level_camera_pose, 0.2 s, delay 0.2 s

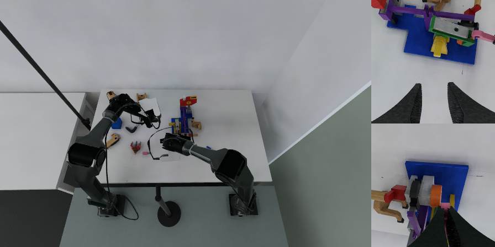R -30 877 413, 9 88 47, -99 13 -4, 8. L -139 807 494, 50 85 19, 30 3 -95, 30. Camera 980, 1 87 50, 100 -1 0
R493719353509588547401513496008 L465702373550585519530503405030

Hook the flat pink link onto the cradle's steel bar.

R493722354510588546401513496000 L465702373550585519530504405030
